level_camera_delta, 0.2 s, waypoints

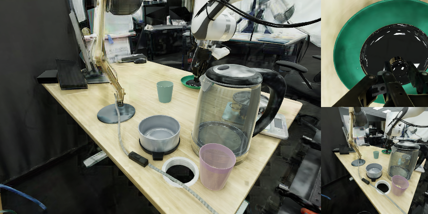R 195 314 862, -13 99 9, -61 -1 -79, 29. Camera 349, -1 49 87, 100 2 0

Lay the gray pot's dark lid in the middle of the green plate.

R499503501501500500471
